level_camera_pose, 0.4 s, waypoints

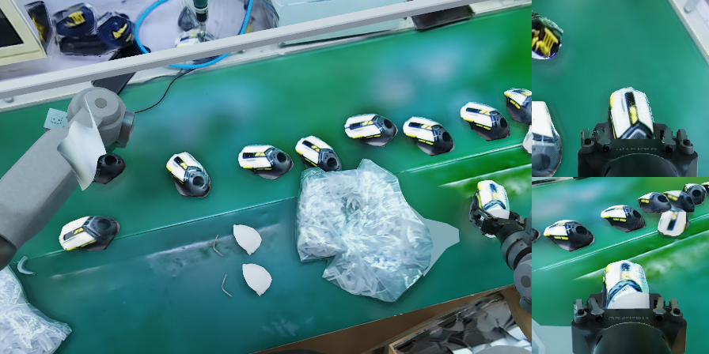R 485 974 357, 13 72 68, 98 0 -19, 67. L -385 968 462, -35 92 16, 16 -11 98, 65. Camera 1018, 0 91 41, 100 0 0
R621744339513572568598500481067 L404742365465592516516489598065

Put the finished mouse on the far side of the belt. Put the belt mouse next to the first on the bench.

R621741340513572568598500482026 L404740366465592517516488598024
